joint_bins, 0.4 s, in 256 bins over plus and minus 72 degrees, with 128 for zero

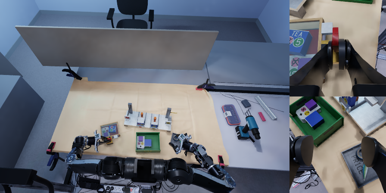R joints -26 68 -3 116 52 24 -13, 241 -192 161, 52 67 -53, 77 -64 -4, 75. L joints -17 -65 47 54 14 -52 -71, 245 281 67, 24 -89 -39, -96 -26 0, 7. Camera -143 1 1255, 55 2 -83, 5 -100 1

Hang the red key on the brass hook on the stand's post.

169 100 95 132 136 128 100 217 130 114 131 150 103 133 146 0
